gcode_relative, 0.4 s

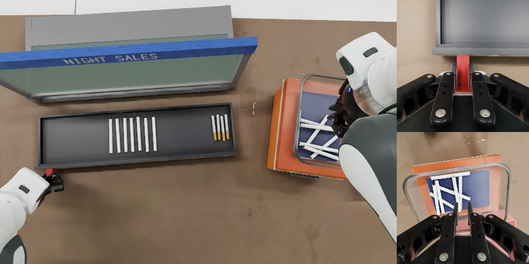R 580 -279 266, 2 -5 -100, 96 -27 3, 18. L 449 401 44, 34 3 -94, 9 -100 0, 18. Camera 446 18 877, 15 -2 -99, 0 -100 2

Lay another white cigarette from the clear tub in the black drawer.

T1 G91 G1 X-1.3 Y-16.4 Z-3.8 A-0.4 B0.1 C2.6 S18.5
T2 G91 G1 X0.0 Y0.0 Z0.0 A0.0 B0.0 C0.0 S0.0
